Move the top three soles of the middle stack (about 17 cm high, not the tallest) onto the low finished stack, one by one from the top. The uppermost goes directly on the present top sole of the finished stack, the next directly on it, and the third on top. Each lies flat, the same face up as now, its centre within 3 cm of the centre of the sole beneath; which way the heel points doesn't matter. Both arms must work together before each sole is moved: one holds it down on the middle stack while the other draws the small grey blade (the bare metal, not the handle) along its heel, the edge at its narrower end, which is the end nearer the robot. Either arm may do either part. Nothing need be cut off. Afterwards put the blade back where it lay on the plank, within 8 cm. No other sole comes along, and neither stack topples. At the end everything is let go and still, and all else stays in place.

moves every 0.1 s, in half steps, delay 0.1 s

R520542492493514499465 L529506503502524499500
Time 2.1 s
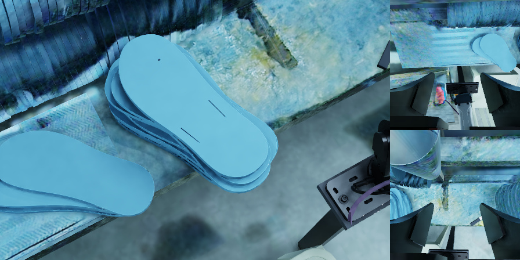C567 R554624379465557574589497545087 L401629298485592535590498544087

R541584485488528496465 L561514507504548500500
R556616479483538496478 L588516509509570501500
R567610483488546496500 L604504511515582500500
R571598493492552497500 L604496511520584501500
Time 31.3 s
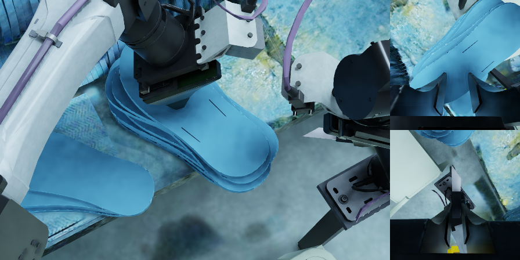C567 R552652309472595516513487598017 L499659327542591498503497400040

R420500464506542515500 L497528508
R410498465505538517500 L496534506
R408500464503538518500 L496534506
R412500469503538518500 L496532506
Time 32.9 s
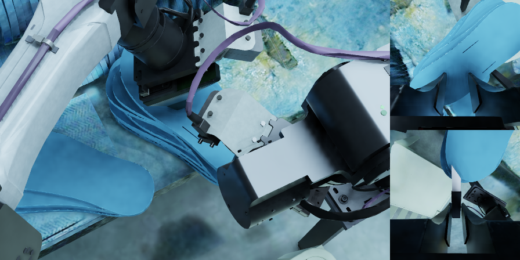C567 R528655294484595525548485587017 L500659327544590500503499400040

R481508508509506507500 L495532504
R483504507507506508500 L495532504
R484504509509506507500 L495532504
R484504509509506507500 L495532504
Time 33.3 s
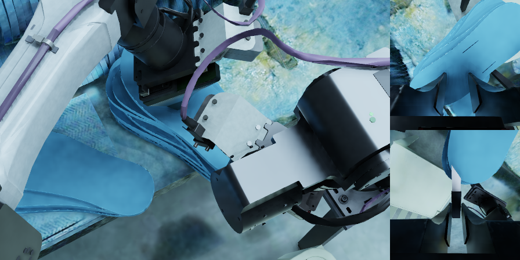C567 R528656294484595526548485586017 L500659327544590500503499400040

R484504509509506507500 L495532504
R485504506507504508500 L495532504
R491504504504504505500 L495532504
R494502502 L495532504
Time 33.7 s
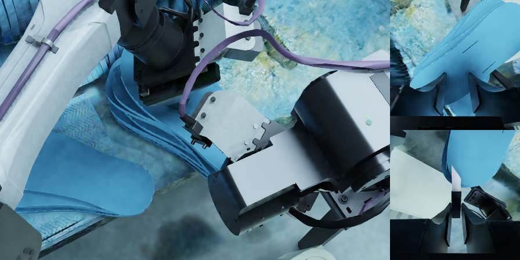C567 R526656295482594528550484585017 L500659327544590500503499400040

L495532504
L495532504
L495532504
R502502499 L495532504
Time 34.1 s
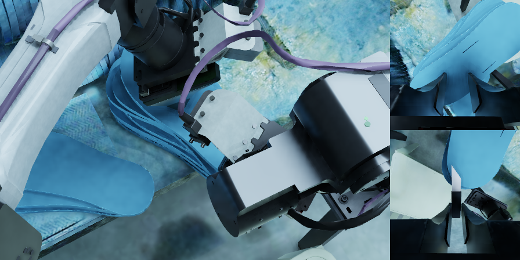C567 R525656295482594529551483584017 L500659327544590500503499400040

R502502499 L495532504
L495532504
L495532504
L495532504
L495532504
L495532504
R521508509504484494500 L497532503
R539514516509470490500 L497532503
R551516524510460487500 L497532503
R557510528509454485500 L497532503
R557506533511452485500 L497532503
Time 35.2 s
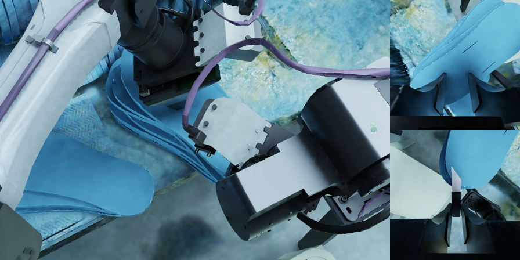C567 R528658296481593530542480589017 L500659327545590500503499400040

R553504534511450485500 L497532503
R549502536511450485500 L497532503
R546500539511450485500 L497532503
R540500540513450484500 L497532503
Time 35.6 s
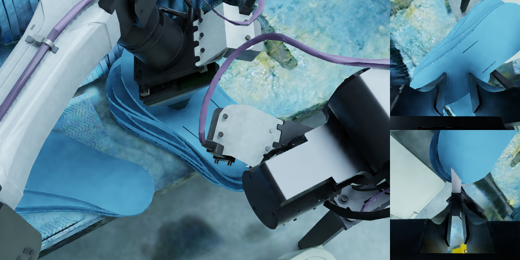C567 R534659301478593530522474594017 L500659327545589500503499400040

R538500541513450484500 L497532503
R532498541513450484500 L497532503
R531498544515452483500 L497532503
R525498546517452482500 L497532503
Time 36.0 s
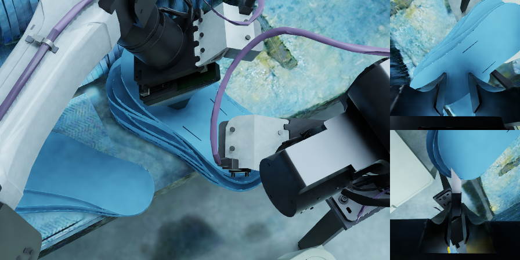C567 R538659305475592530499468595017 L500659327545589500503499400040

R523498547516450481500 L497532503
R520496548518450480500 L497532503
R517496547517450478500 L497532503
R514494544517448478500 L497532503
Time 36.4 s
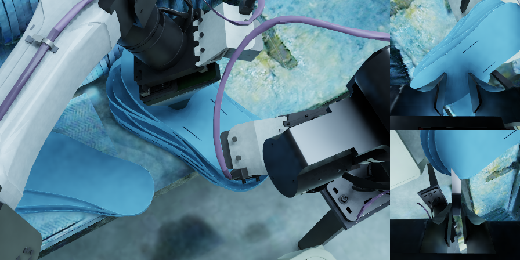C567 R539658310474591532478462590017 L500659327545589500503499400040

R512494545519448477500 L497532503
R528486542512462482500 L496532502
R543480541505478487500 L496532502
R552482548496498495500 L497532503
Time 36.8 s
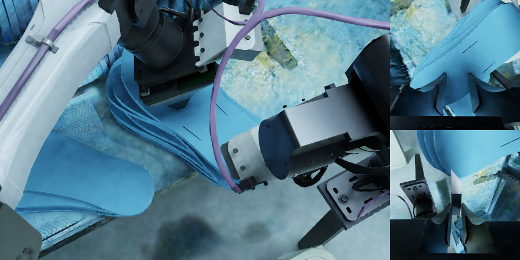C567 R539657316474591533459458581017 L500659327545589500503499400040

R556486553488514498500 L496532502
R552492554481524501500 L496510502
R548500549477526501500 L496488502
R542504543474524504500 L496474502
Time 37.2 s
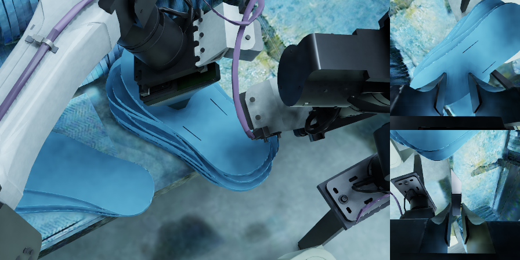C567 R545654326476591533473461588017 L500659328545589501503499400040

R537504539473522507500 L496464502
R528504532473518509500 L491476495
R520502522476510510500 L489494489496502506500
R511500515479504513500 L488508487494502507500
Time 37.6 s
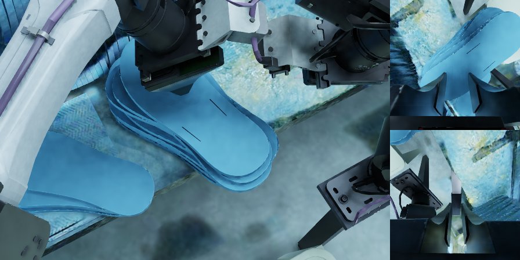C567 R552654335482594529495470595017 L501653329546589503503501400040

R500498504486496512500 L493510492496502506500
R495494504488496513500 L494510496
R493492505490498513500 L496508500
R495492509490502513500 L494506500
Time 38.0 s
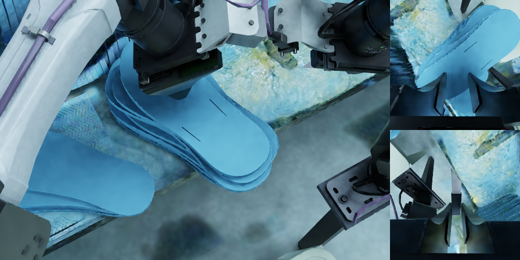C567 R554655338481595524502476597017 L500653328545589500503499400040

R496490510490502513500 L496506500
R494488511491502515500 L496504500
R492486512493502516500
R490486506495500515500
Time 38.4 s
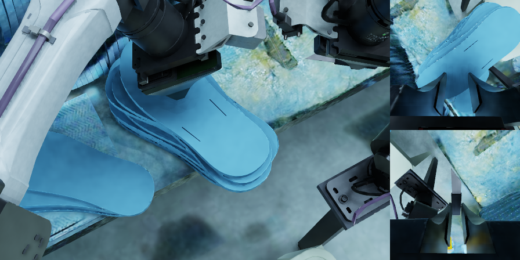C567 R556656340481596520509481598017 L500654328544590501502500400040

R488484503496496512500
R485484500498494512500
R487484499500494511500
R488486498500494511500
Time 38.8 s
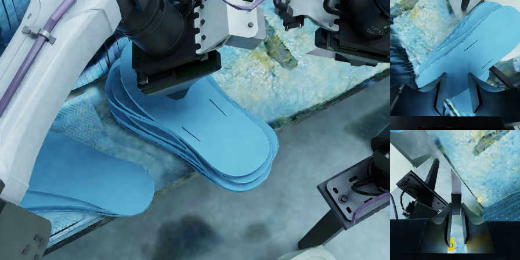C567 R556655341480596519511483598017 L499654328543590501502500400040

R488486498500494511500
R490490497499494509500
R495494498500496504500
R497498497
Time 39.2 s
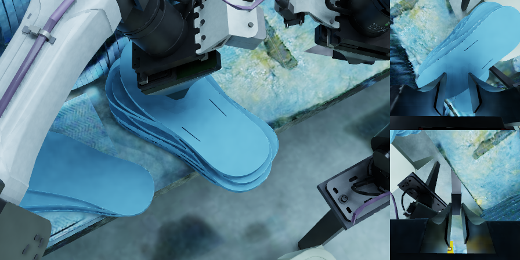C567 R555654341477596518509484598017 L499654328543590501502500400040

hold
hold
hold
hold
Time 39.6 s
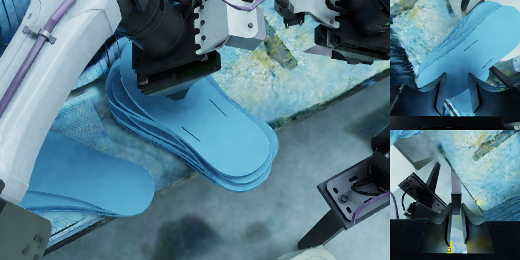C567 R554654341476595518509484598017 L499654328543590500502499400040

hold
hold
L522500480499514498540
L542502459500530496540
L558504442500544494532
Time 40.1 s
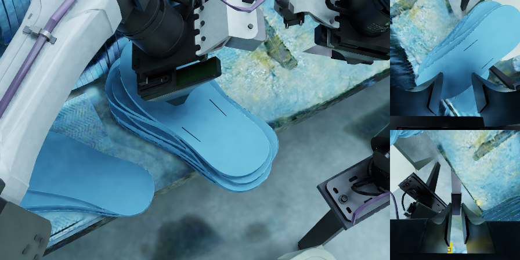C567 R554654341476595518509484598017 L500654328543590500500499400067

L570502428498552490508
L572494427498554486505
L567494427498554486500
L566494428498552486500
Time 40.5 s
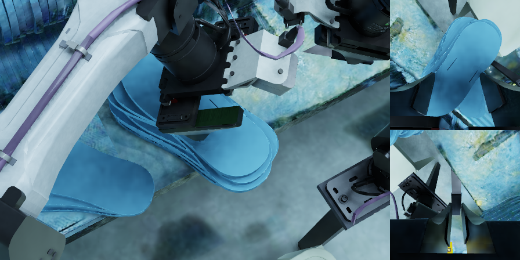C567 R554654341476595518509484598017 L509656318543590490476500403086

L561496432497548486500
L549498445495538489500
L540502455494532490500
L535502464494526492500
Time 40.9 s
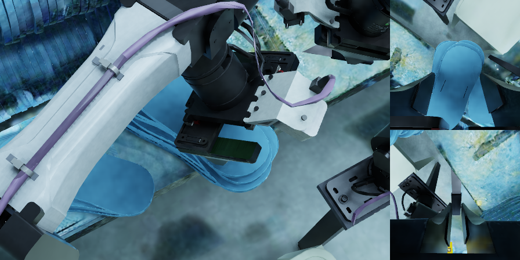C567 R554654341476595518509484598017 L516656309542589480455501411086

L534498467496522491500
L528492473496516491500
L524494479496512491500
L521498483494508492500
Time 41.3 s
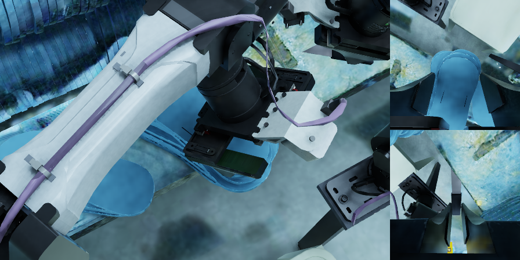C567 R554654341476595518509484598017 L519658306541588476447501415086

L521502483495508493500
L521508483493508494500
L521512483493506494500
L520516485493504494500
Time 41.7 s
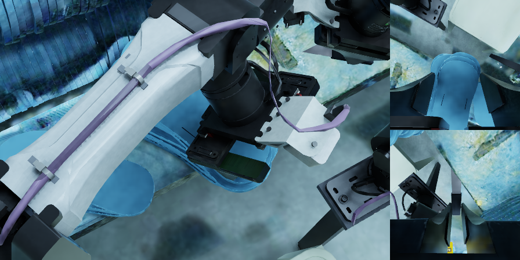C567 R554654341476595518509484598017 L520659305540588474445501417086

L520510490495504493500
L521500494498504490500
L522496495498502490500
L520496496498502490500
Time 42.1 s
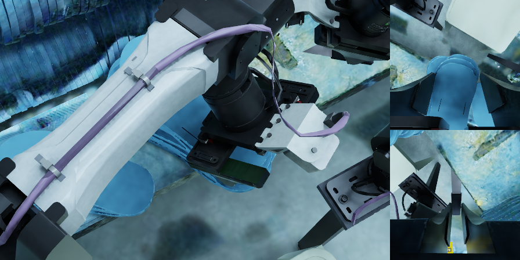C567 R554654341476595518509484598017 L520661304539588472444499417086

L520494496498502490500
L519494494499502492500
L516494496499502492500
L512496497
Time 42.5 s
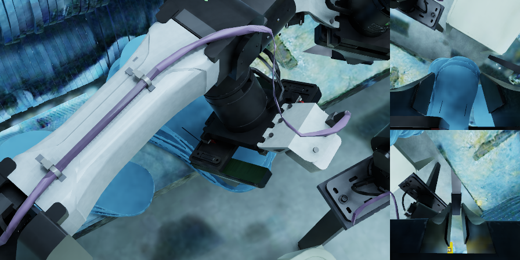C567 R554654341476595518509484598017 L522661303541587472444500417086

L506498500
hold
hold
hold
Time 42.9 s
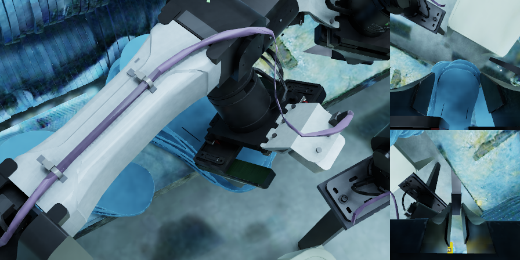C567 R554654341476595518509484598017 L523660303543586471443501418086

hold
L493500505
L489500509
L483500511
L481500512
L477500514
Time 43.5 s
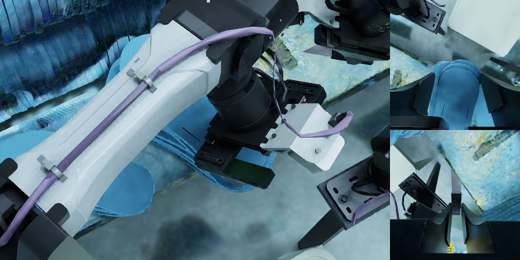C567 R554654341476595518509484598017 L523660303543586471443501418086

L475498512
L474498511
L475500508
L479500506
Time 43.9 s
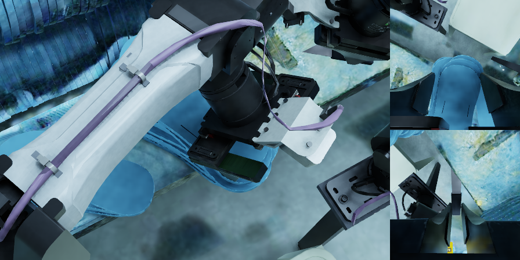C567 R554654341476595518509484598017 L521660305544586472443503418086

L482500503
L484500502
L484500502498500505500
L486500502496498506500
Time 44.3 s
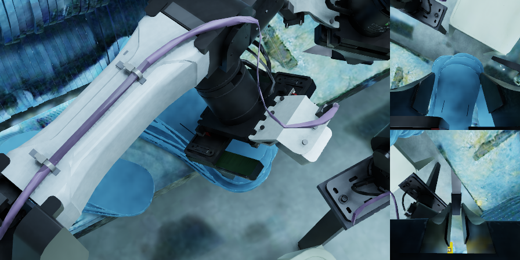C567 R554654341476595518509484598017 L521660306544585472442503418086

L486500502496498506500
L488496503
L493492503
L496492502
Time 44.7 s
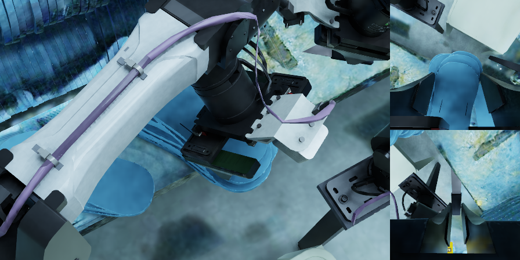C567 R554654341476595518509484598017 L519661306542586470443500418086

L498496501
hold
hold
hold
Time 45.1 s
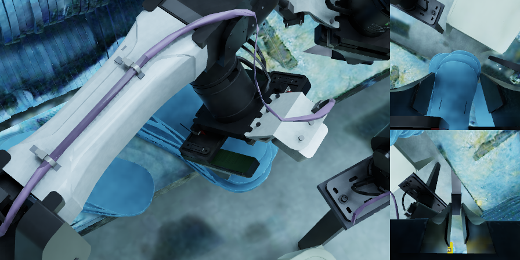C567 R554654341476595518509484598017 L519660306542586470443500418086

hold
hold
L499502503502500499474
L501502502502500499474
L500502500502500499481
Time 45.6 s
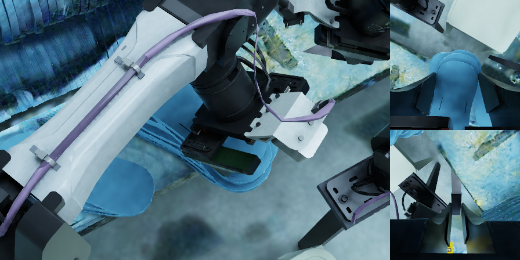C567 R554654341476595518509484598017 L519660306542586471443500418079

L500502500502500499481
L501500502502500499481
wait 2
L498492501
L497482499506498498490
L495472498507496495490
L495462498508494494490
L495462498507496495490
L495464498507496495490
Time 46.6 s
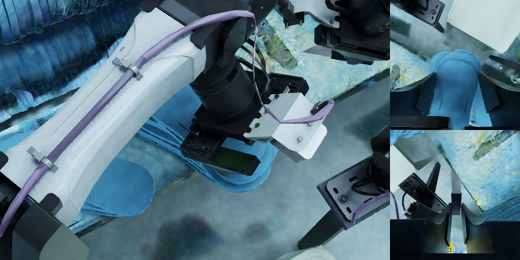C567 R554654341476595518509484598017 L518660306542586471443501418079

L497468497505496496490
L497468497505496496490
L497468497505496496490
L497468497505496496490
L497470497505496496490
L497476499
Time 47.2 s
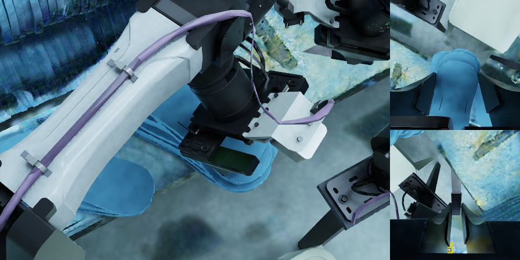C567 R554654341476595518509484598017 L518658306543586473444502417079

L498486501
L501496502
hold
hold
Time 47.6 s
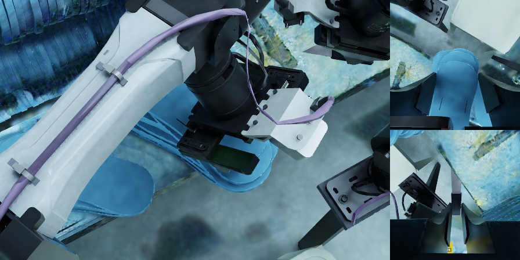C567 R554654341476595518509484598017 L518655306545586475445505417079

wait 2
L499504498
L499504498
L500504500
L500504500
L500504500
L500504500
L500504500
L471504497500492500490
L441504492501482497490
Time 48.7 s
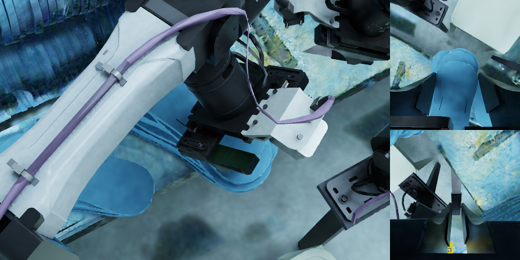C567 R554654341476595518509484598017 L518655306545586475445504417079

L427502491501478497490
L426486494508474493490
L432484498513474490490
L438496495510476492490
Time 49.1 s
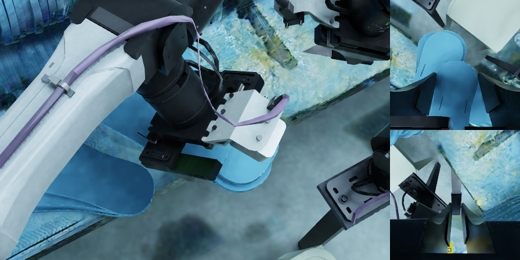C567 R554654341476595518509484598017 L505655303546586479455502411079

L435506499510474492490
L434516501510474492490
L433522499510474492490
L438532502510474492490
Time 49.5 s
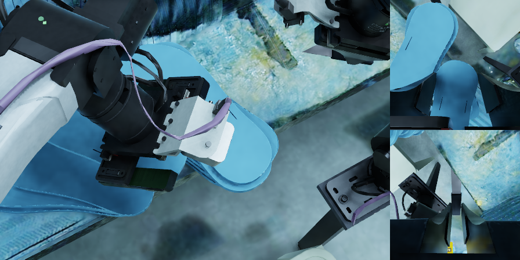C567 R554654341476595518509484598017 L492656301550586487469504405079

L443544504510474492490
L459544506510478492490
L480558515510484494490
L500568522512490493490
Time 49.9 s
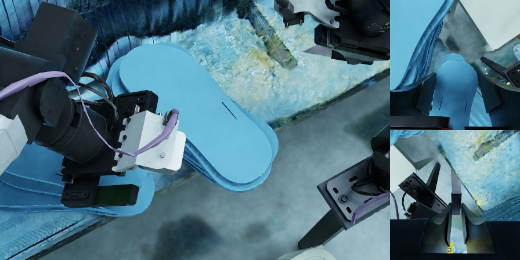C567 R554654341476595518509484598017 L482663300551586495483504402079

L508572525510494494490
L511572528510494494490
L513566531512494493490
L514566529510494494490
